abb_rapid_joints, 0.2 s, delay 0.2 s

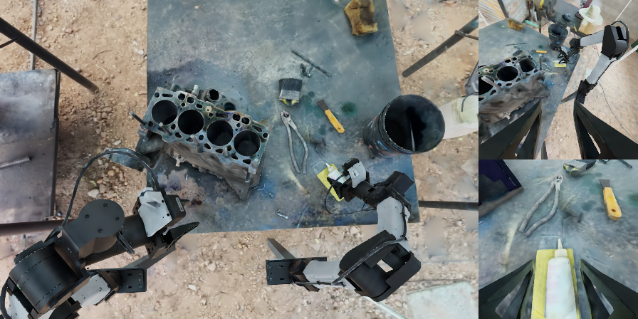R joints -47 109 62 -38 -47 -77, 317 -470 47, 58 45 -68, 55 -83 -8, 68. L joints -48 97 134 -77 20 0, 216 -21 429, 22 -76 -61, -88 -43 22, 48. Camera 226 -127 981, 17 -1 -99, -5 -100 0
T_ROB_R: MoveAbsJ [-47.1,108.6,61.8,-38.0,-47.3,-76.5], vmax, fine, tool0;
T_ROB_R: g_MoveTo 67.6;
T_ROB_L: MoveAbsJ [-48.2,97.3,134.2,-77.0,20.3,0.2], vmax, fine, tool0;
T_ROB_L: g_MoveTo 47.6;

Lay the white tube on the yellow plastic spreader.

T_ROB_R: MoveAbsJ [-47.1,101.9,70.2,-48.3,-47.8,-76.3], vmax, fine, tool0;
T_ROB_R: g_MoveTo 67.7;
T_ROB_L: g_MoveTo 48.0;
